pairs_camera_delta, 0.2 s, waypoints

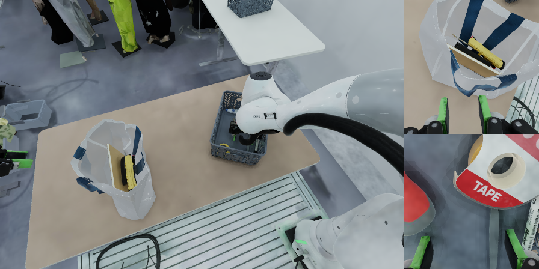R 191 26 867, 2 60 80, 96 21 -18, 73. L -452 62 473, 48 10 87, 77 44 -47, 33. Camera 774, -1 -51 -86

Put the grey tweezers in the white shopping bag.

R: position x=-1 y=+3 z=+4 rotation rx=+0.0 ry=-0.3 rz=+0.1 | L: position x=+0 y=+0 z=+0 grip=+1
